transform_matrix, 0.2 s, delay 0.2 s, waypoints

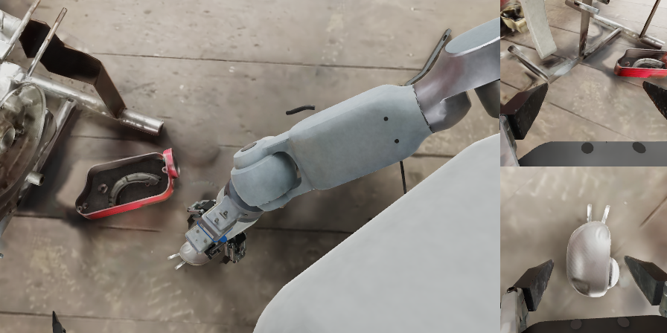R 262 40 34, 2 42 -91, 99 9 6, 83. L 305 333 235, 79 -21 -57, -27 -96 -1, 101. Camera 108 52 1194, 19 -14 -97, -60 -80 0
right matrix: -0.107 0.994 0.020 0.262 0.902 0.088 0.423 0.040 0.419 0.064 -0.906 0.034; gripper: 0.083
left matrix: 0.547 -0.271 0.792 0.305 -0.166 -0.962 -0.215 0.333 0.821 -0.014 -0.571 0.235; gripper: 0.101

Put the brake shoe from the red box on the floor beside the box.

right matrix: 0.018 0.997 0.072 0.310 0.881 -0.049 0.470 0.037 0.473 0.055 -0.880 0.093; gripper: 0.068
